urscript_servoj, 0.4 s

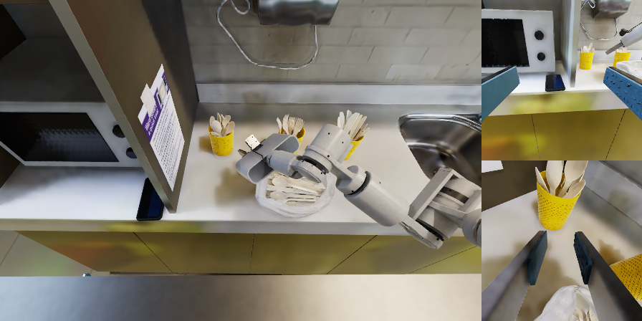R joints -48 88 37 -93 8 69 17, 545 -21 127, 71 37 -60, 59 -77 23, 30. L joints -29 -65 149 -107 145 76 -119, 159 280 136, 100 -9 1, -9 -100 0, 94. Torso joints 308. Base. Head 0 52. Camera 60 -1 681, 62 0 -78, -1 -100 0
servoj([-0.8439, 1.5309, 0.6433, -1.6264, 0.1470, 1.2072, 0.2908]) # right
rq_move(173) # right
servoj([-0.5122, -1.1432, 2.5999, -1.8606, 2.5299, 1.3248, -2.0816]) # left
rq_move(0) # left
set_torso([0.308])
set_base([0.000, 0.000, 0.0000])
set_head([-0.0002, 0.9006])

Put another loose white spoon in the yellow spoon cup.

servoj([-0.6051, 1.4842, 0.7054, -1.4854, 0.6186, 1.5324, -0.0691]) # right
rq_move(79) # right
